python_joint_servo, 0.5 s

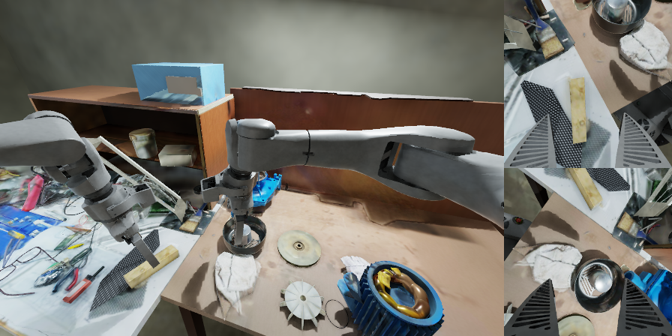R joints 33 -17 -88 -105 0 -72 70, 519 75 176, 23 13 -97, 94 24 25, 119. L joints -52 81 108 -118 -62 71 -27, 456 337 130, 12 -13 -98, -71 -70 0, 119. Base. Camera 46 22 651, 87 -1 -50, -1 -100 0
right.servo_j([0.574, -0.300, -1.529, -1.824, -0.005, -1.253, 1.220])
right.gripper.move(0.119)
left.servo_j([-0.903, 1.412, 1.884, -2.057, -1.080, 1.245, -0.473])
left.gripper.move(0.119)
base.move(0.000, 0.000, 0.000)

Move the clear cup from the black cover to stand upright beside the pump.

base.move(0.024, -0.006, 0.014)
